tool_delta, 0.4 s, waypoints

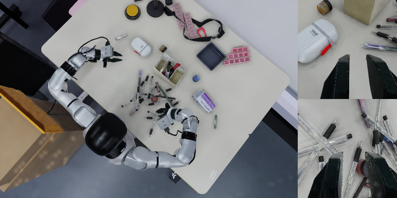R 37 1224 62, -66 75 5, -44 -44 78, 22. L -148 1195 330, 86 51 1, 1 -1 -100, 17. Camera 1328, -1 99 11, 100 1 0

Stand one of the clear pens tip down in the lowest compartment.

R516474520540485467499 L500500500500500500499
